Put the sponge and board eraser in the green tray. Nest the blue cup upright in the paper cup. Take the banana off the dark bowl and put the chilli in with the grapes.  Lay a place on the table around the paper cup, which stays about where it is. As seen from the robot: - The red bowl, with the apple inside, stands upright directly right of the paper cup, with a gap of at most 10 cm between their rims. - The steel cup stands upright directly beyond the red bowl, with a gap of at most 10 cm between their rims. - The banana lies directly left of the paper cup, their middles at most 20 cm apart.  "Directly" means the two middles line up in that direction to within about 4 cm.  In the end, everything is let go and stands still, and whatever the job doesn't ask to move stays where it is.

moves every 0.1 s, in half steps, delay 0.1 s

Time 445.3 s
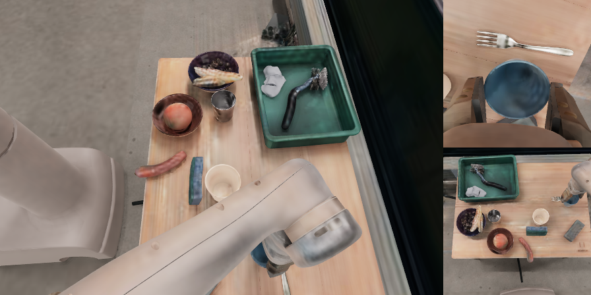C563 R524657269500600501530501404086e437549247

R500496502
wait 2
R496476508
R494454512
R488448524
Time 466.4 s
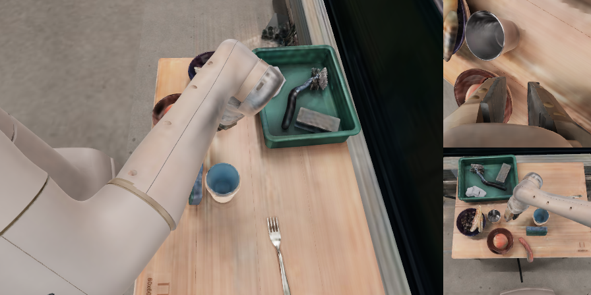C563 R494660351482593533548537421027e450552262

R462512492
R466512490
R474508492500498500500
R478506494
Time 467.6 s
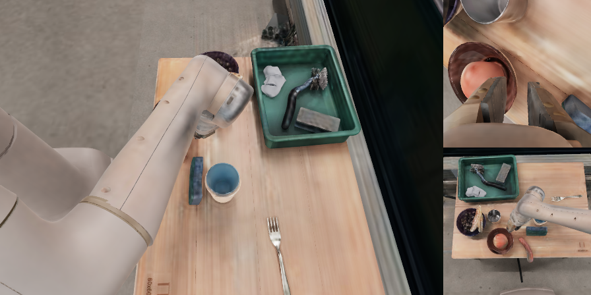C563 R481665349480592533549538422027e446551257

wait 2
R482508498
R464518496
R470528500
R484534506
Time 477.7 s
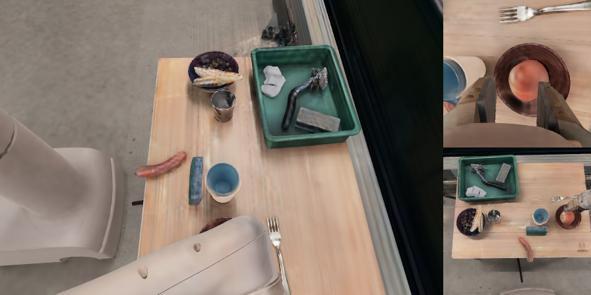C563 R505654272506595530504530405057e418536241

R484482538492534494507
R484484540492534496500
R484484544492534496500
R486484544492534496500
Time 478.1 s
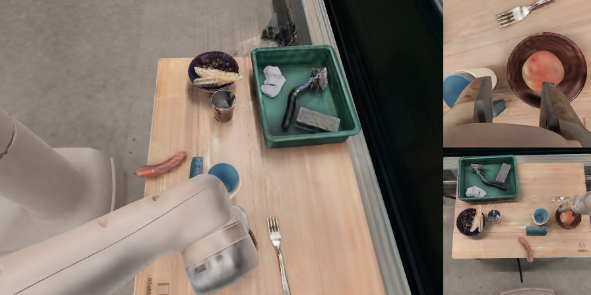C563 R502652279516596522477525406065e413527246

R484486548492532496500
R486488548492532496500
R484488548490530498500
R486488548490530500500
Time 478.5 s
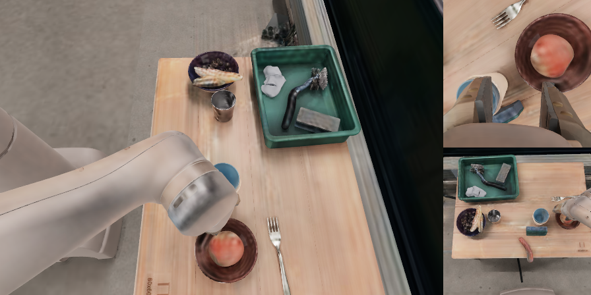C563 R498650287522597510452520415065e412520253

R486490550492532500500
R484494550492532498500
R482494550492532500500
R484494550492530502500
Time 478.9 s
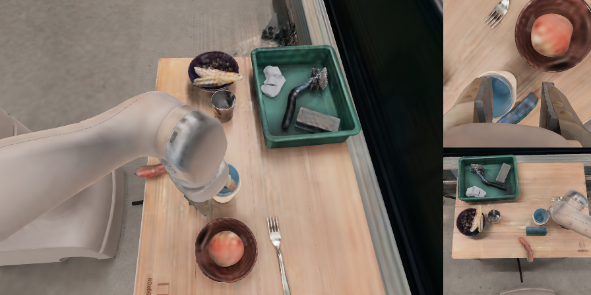C563 R495649295523597498430515430065e415517260

R484496550492530502500
R482500550492532502500
R484500548492532502500
R484500550492532504500
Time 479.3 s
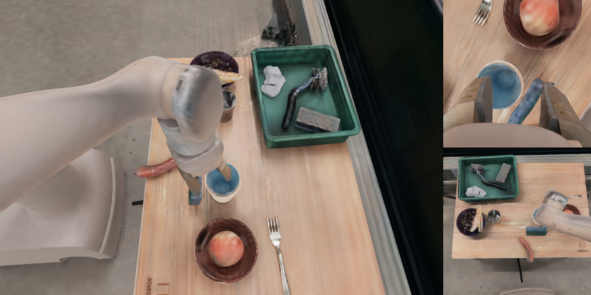C563 R491648303520597486414510451065e422516267

R482502550494532506500
R482506552494532506500
R482508552494534506500
R480510558496534506500
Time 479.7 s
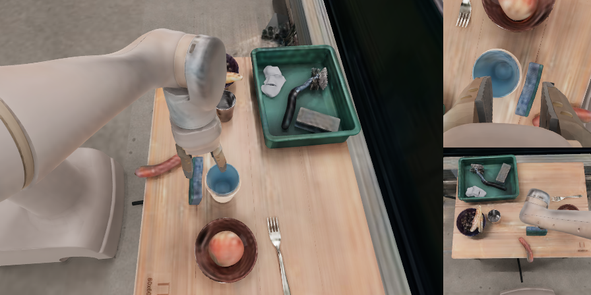C563 R487648311511597477403505475065e430518273

R476516564496530506500
R472522566496526506500
R480516548498514504500
R484524536
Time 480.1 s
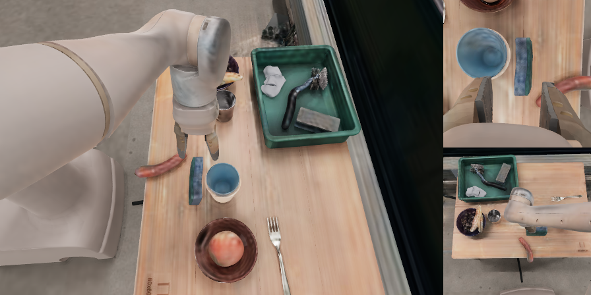C563 R483651323502596472400502497065e439521280

R484530530500502502500
R484526522
R490526508
R496528498
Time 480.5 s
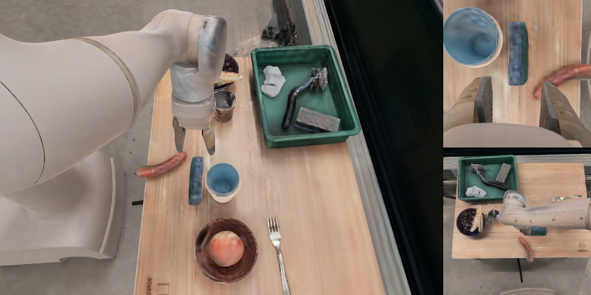C563 R481656328501596472400501499065e444524284

R496526496
R496522494
R496518494
R496518494
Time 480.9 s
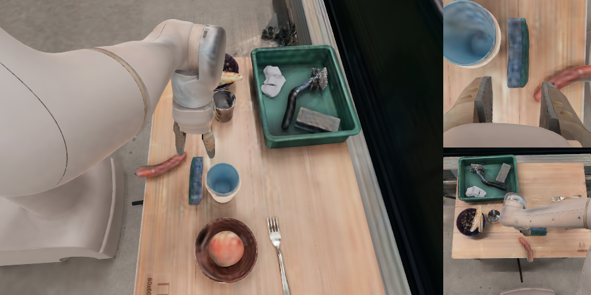C563 R481660327501596472400501498065e446526284

R496516494
R496516494
R496514494
R496508496
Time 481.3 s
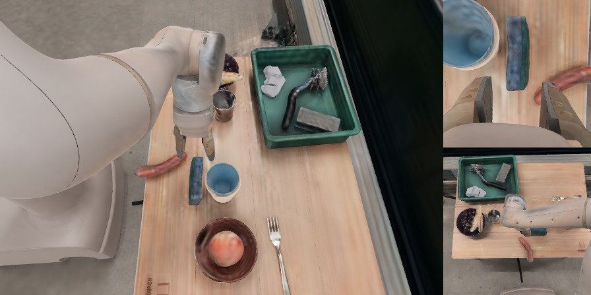C563 R480663327501596472400501498065e447527284

R498504496
R498502496
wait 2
R498520492
R500540488
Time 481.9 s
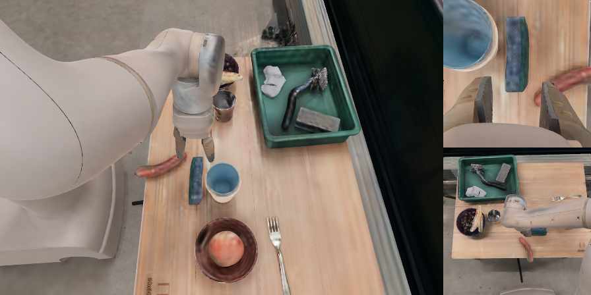C563 R480664326501596472400501498065e448527284

R498542486
R496534488
R496526492
R496522492
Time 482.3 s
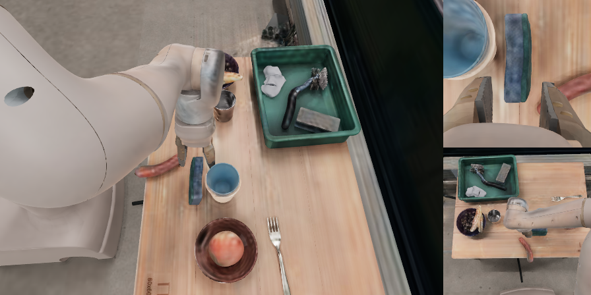C563 R481672324501596472400501498065e451531284

R498512494500502500460
R498504496500502500460
R498500498500500500460
R498500500500500500467
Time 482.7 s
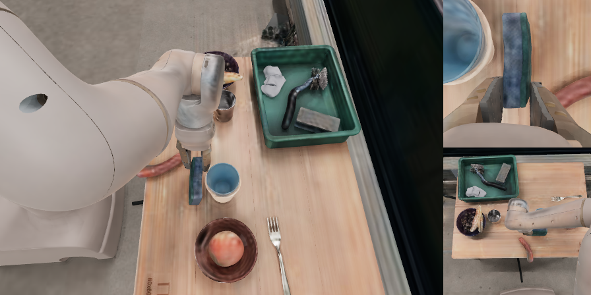C563 R480673323501596472400501499028e452532284

R500500500500500500478
R500500500500500500481
R500500500500500500481
R500500500500500500481
R500478500
R500458500
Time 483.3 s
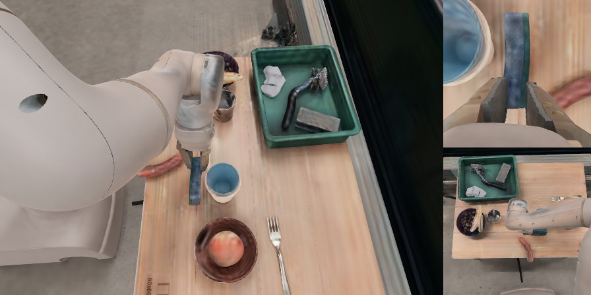C563 R480672323501596472400500499020e450530284

R502432502
R504416504
R506400504
R506392502
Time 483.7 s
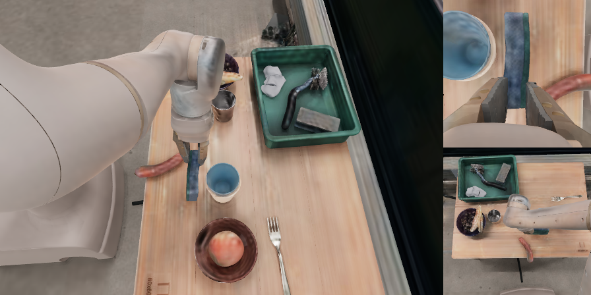C563 R479660323500596472400500499020e444525282

R506430502
R506474504
R500496502
hold
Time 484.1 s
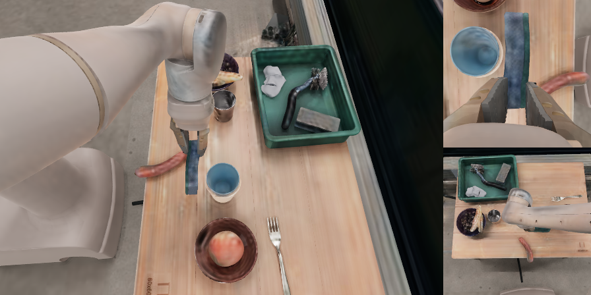C563 R480649323501596472400501499020e437520280

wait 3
R506478506
R514456510500498500490
R532454522500494498490
R542462530500490498490
R552476538500484500490
